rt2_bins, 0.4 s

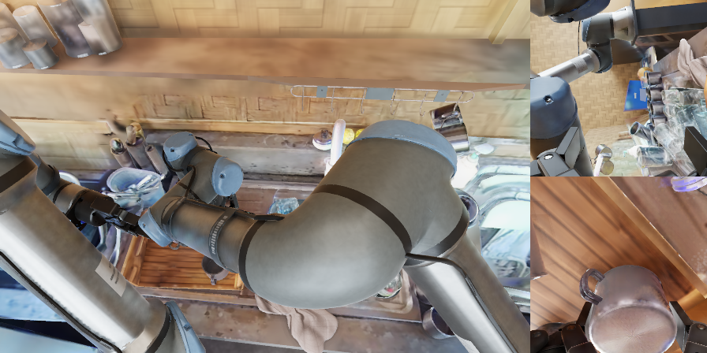R 453 205 50, -17 -19 -97, 75 -66 0, 67. L 351 333 232, -26 -96 -7, 11 5 -99, 88. Camera 70 1 870, 57 10 -82, 11 -99 -5

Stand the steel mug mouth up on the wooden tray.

0 127 128 143 132 125 130 151 132 126 125 128 126 128 1
